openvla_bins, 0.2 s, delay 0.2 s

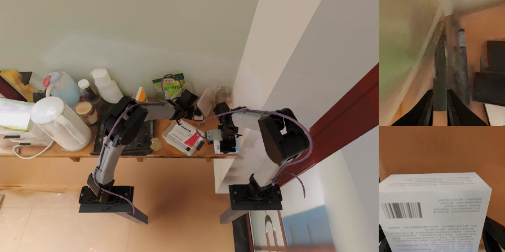R 166 84 986, -1 49 87, -1 -87 49, 82. L -19 -81 1071, 14 -11 98, 96 26 -10, 12. Camera 922, 1 -50 -87

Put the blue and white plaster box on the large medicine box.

128 128 128 128 128 128 77 126 122 115 129 128 128 0
